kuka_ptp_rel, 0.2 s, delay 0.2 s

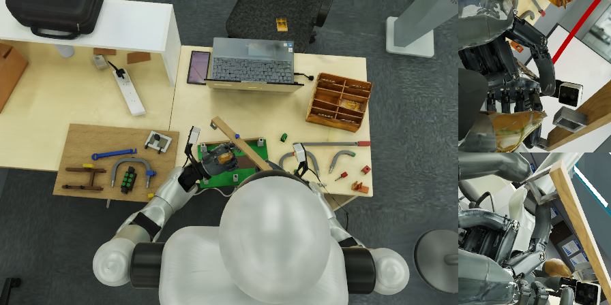R joints -16 -5 28 -77 -59 52 14, 267 -43 290, -42 53 73, 73 68 -8, 22, tips 28 111 125, 18 140 134, 2 107 74, -19 110 78, -39 109 74. L joints -28 6 -38 -63 64 -44 1, 349 43 268, -29 -61 73, -62 71 35, 20, tips 55 -114 113, 57 -142 128, 28 -105 67, 7 -114 72, -12 -119 68. Camera -21 46 1323, 33 1 -94, 3 -100 0

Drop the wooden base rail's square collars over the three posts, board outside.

R: PTP_REL {A1 -0.14, A2 -3.13, A3 -0.59, A4 -3.53, A5 -2.70, A6 -0.83, A7 2.33}
R: GRIP(0.0)
L: PTP_REL {A1 1.69, A2 4.07, A3 0.90, A4 -7.42, A5 2.30, A6 2.38, A7 3.03}
L: GRIP(30.2)
L: SET_thumb({thumb_x -0.1, thumb_y 1.3, thumb_z 1.0})
L: SET_index({index_x 0.4, index_y -1.4, index_z 0.3})
